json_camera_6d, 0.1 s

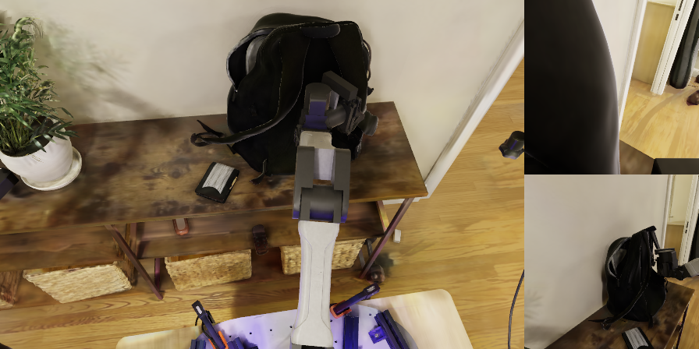R 255 -156 1099, 80 -38 47, 60 59 -54, 16. Camera 999, 1 -54 -84
{"arm": {"position": [0.255, -0.156, 1.099], "rotation": [0.079, -0.711, -0.699, 0.601, 0.594, -0.536], "gripper": 0.016}}

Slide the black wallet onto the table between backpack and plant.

{"arm": {"position": [0.253, -0.151, 1.098], "rotation": [0.064, -0.701, -0.710, 0.568, 0.611, -0.552], "gripper": 0.000}}
